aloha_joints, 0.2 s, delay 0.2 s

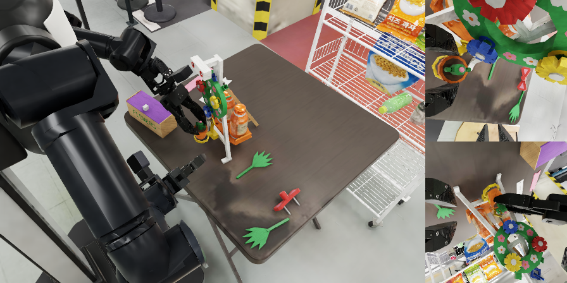R joints 1 -57 73 -113 7 23 -50, 306 -157 -7, 91 29 -30, 40 -44 81, 27. L joints -25 33 -59 -100 26 40 -19, 392 -46 -30, 23 -67 -71, -93 -36 4, 47. Camera -38 -644 820, 39 49 -78, 78 -63 0
[-0.441, 0.578, -1.021, -1.750, 0.454, 0.700, -0.325, 0.51, 0.021, -0.994, 1.281, -1.970, 0.130, 0.404, -0.874, 0.28]

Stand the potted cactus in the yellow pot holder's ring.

[-0.452, 0.563, -1.026, -1.690, 0.453, 0.665, -0.362, 0.02, 0.021, -0.994, 1.281, -1.970, 0.130, 0.404, -0.874, 0.28]
